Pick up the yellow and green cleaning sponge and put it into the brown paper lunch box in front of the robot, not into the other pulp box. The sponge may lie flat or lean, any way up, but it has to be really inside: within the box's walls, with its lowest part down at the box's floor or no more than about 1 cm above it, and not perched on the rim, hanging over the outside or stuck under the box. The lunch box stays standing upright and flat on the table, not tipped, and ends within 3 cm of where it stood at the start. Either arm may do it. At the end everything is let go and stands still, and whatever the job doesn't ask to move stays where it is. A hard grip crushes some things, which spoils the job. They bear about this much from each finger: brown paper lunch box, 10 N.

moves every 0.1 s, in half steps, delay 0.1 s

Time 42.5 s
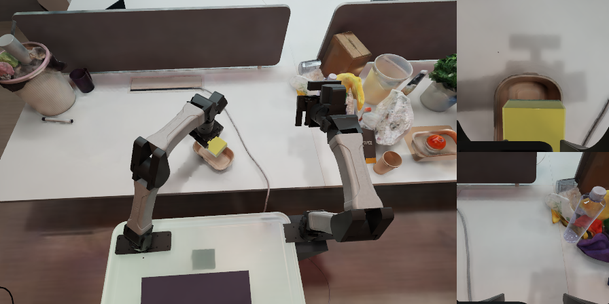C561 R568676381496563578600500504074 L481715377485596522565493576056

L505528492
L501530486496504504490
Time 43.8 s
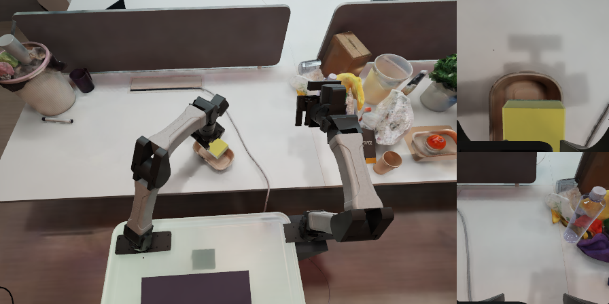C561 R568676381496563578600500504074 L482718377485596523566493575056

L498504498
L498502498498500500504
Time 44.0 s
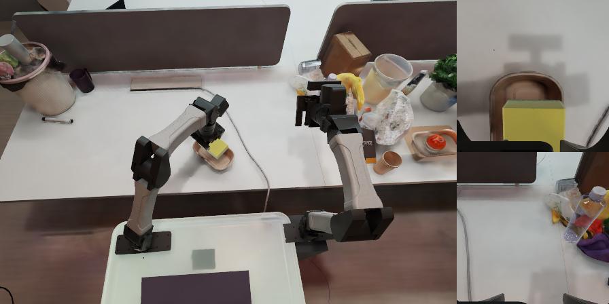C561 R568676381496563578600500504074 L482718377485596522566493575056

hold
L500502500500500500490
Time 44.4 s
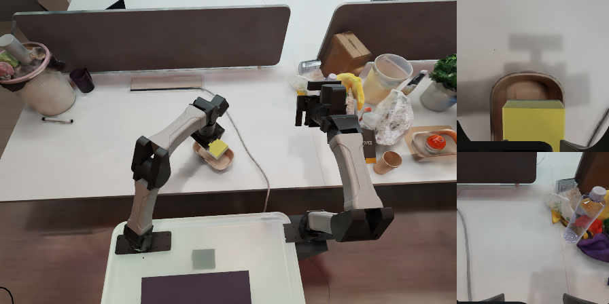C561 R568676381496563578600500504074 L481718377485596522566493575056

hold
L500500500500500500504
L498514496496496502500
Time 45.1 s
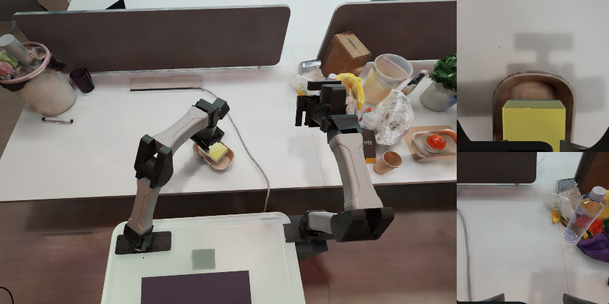C561 R568676381496563578600500504074 L480724375481597516565500576056

L504522500
L504518502498496500504
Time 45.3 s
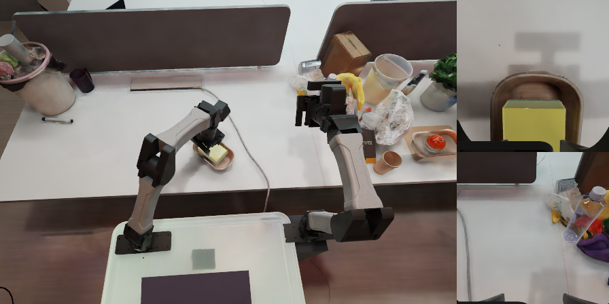C561 R568676381496563578600500504074 L480727375479597514565503576056

L504516502
L506518502500498500490
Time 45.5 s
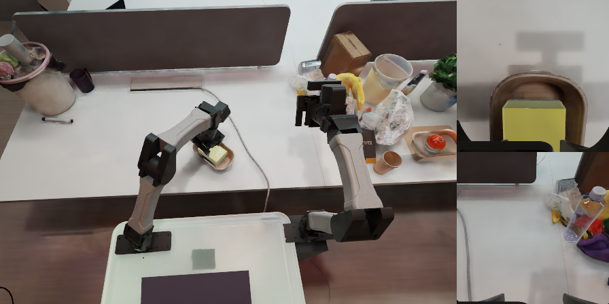C561 R568676381496563578600500504074 L480728375479597513564504576056

L506512502
L506512502
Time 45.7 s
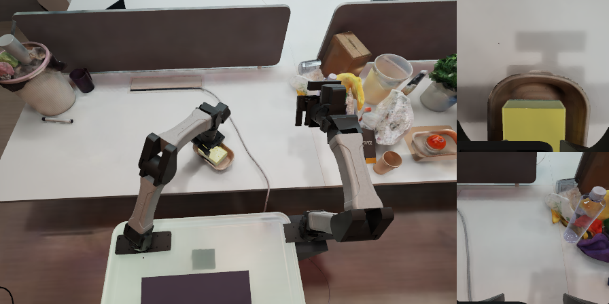C561 R568676381496563578600500504074 L480730374478597512564505576056

L506512504500498500504
L506514502
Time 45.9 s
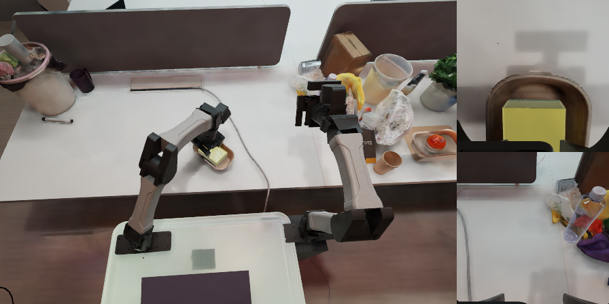C561 R568676381496563578600500504074 L480731375478597512564505576056

L506510504502498498490
L506500504
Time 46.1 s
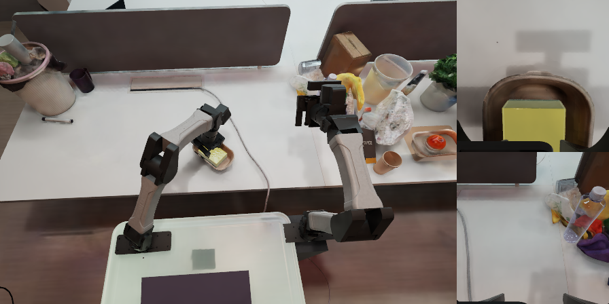C561 R568676381496563578600500504074 L480733374477597511564506576056

L506496502
L506492502
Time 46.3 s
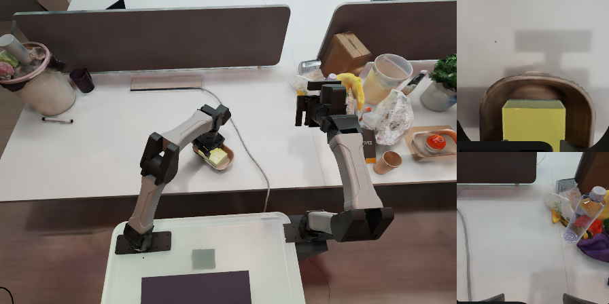C561 R568676381496563578600500504074 L480733374477597511564506576056

L506490504
L506490504
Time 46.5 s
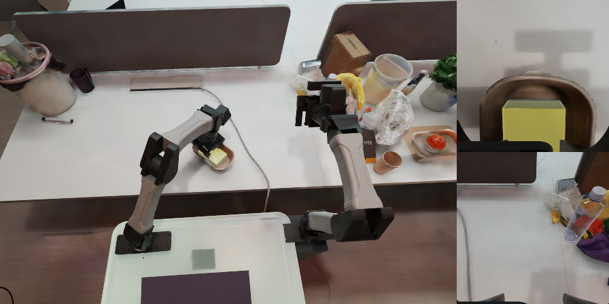C561 R568676381496563578600500504074 L480734374477597511564506576056

L506490504
L504492502
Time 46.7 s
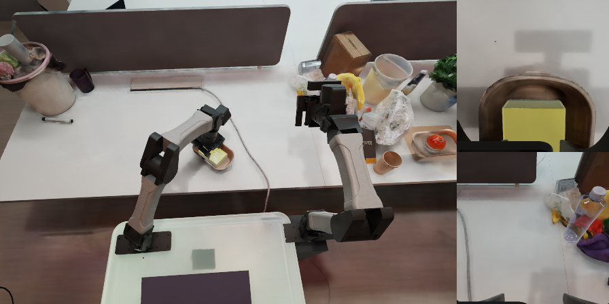C561 R568676381496563578600500504074 L480734374478597512564506576056

L504492502
L502492502
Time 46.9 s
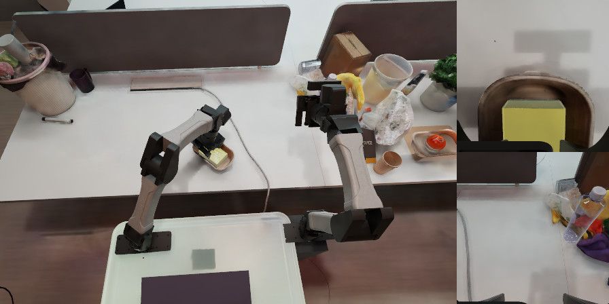C561 R568676381496563578600500504074 L480734375478597512564505577056

L502490502
L502490502
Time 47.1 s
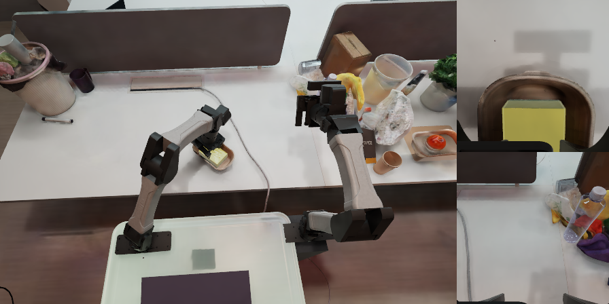C561 R568676381496563578600500504074 L480734375478597512564505577056

L502490502
L502490502
L502492502
L502492502
L502492502
L502494502
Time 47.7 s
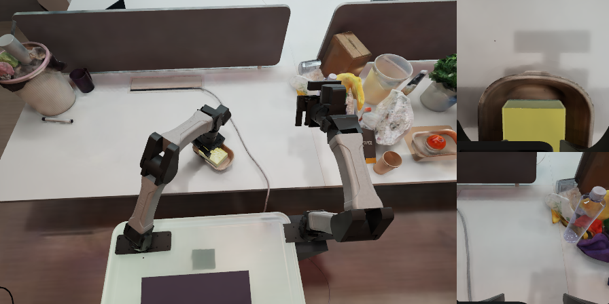C561 R568676381496563578600500504074 L480733375478597512564505577056

L502496500
hold
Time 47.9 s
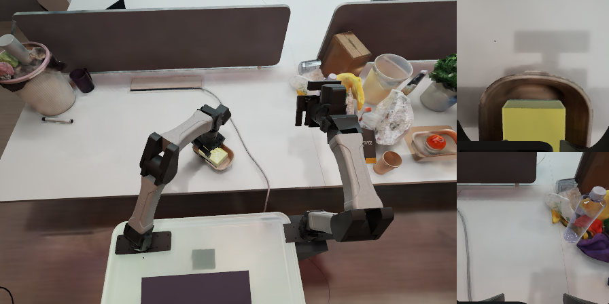C561 R568676381496563578600500504074 L481733375478597512564505577056

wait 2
L500498502500500500504
L500498502500500500517
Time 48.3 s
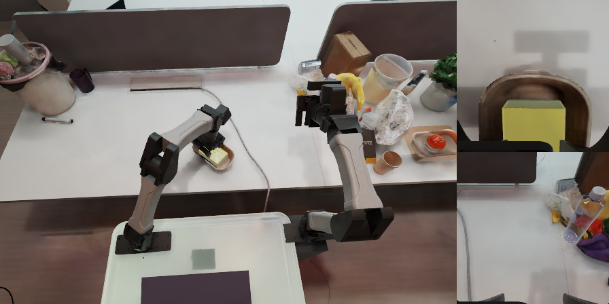C561 R568676381496563578600500504074 L481733375478597513564504577056

L500498502500500500517
L500500502500498500511
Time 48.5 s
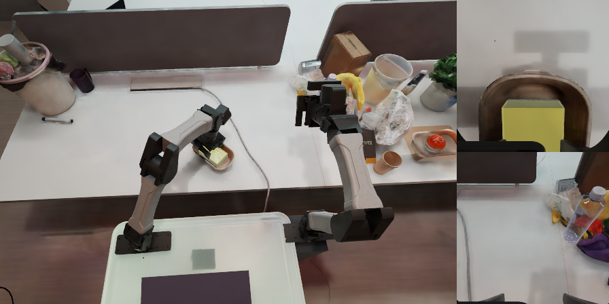C561 R568676381496563578600500504074 L481733375478597513564504577068

hold
hold
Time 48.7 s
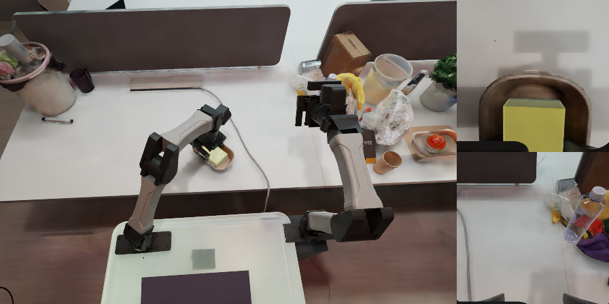C561 R568676381496563578600500504074 L481733375478597513564504577073

hold
hold
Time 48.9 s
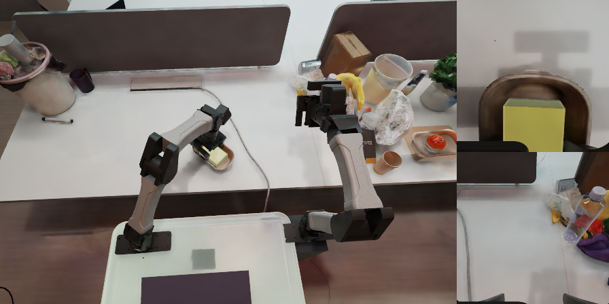C561 R568676381496563578600500504074 L481733375478597513563504577073

L502478502504500498500
L500456502506500494500
L502422504515500491500
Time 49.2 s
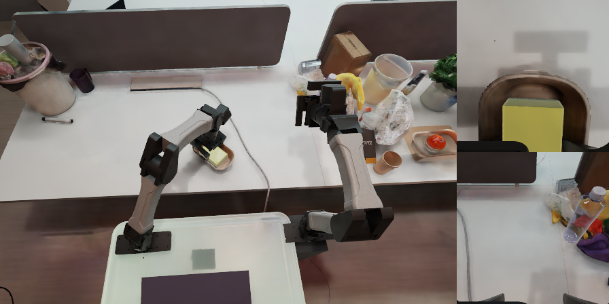C561 R568676381496563578600500504074 L481732375479597513563504577073

L504396506521500487500
L512384497517500489500
